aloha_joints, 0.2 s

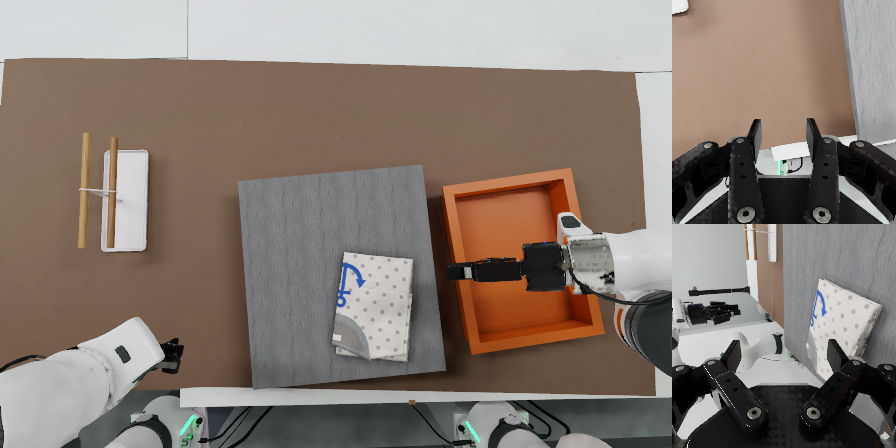R joints -106 53 115 -145 23 132 -3, 408 -200 265, -8 90 -42, 3 -42 -91, 88. L joints -20 -48 -9 -148 -6 101 -10, 279 292 239, 0 0 -100, -16 -99 0, 44. Camera 433 -1 884, 9 -1 -100, 1 -100 1
[-0.343, -0.838, -0.161, -2.589, -0.113, 1.771, -0.168, 0.50, -1.846, 0.919, 2.006, -2.531, 0.404, 2.300, -0.056, 1.00]

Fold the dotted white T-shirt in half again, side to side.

[-0.343, -0.838, -0.161, -2.589, -0.113, 1.771, -0.168, 0.50, -1.842, 0.931, 2.004, -2.534, 0.406, 2.301, -0.058, 1.00]
